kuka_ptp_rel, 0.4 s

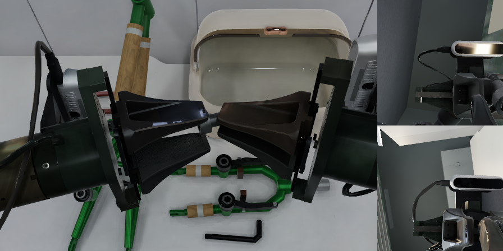R joints 38 61 -69 63 38 33, 191 -27 538, 31 95 -5, -13 -1 -99, 12. L joints -37 61 -65 -76 37 -25, 184 11 536, 29 -96 -4, 19 2 98, 33. Camera -13 -8 852, 54 6 -84, 3 -100 -5

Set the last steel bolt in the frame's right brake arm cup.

R: GRIP(0.0)
L: PTP_REL {A1 0.32, A2 0.25, A3 -0.64, A4 0.91, A5 0.70, A6 -1.34}
L: GRIP(0.0)
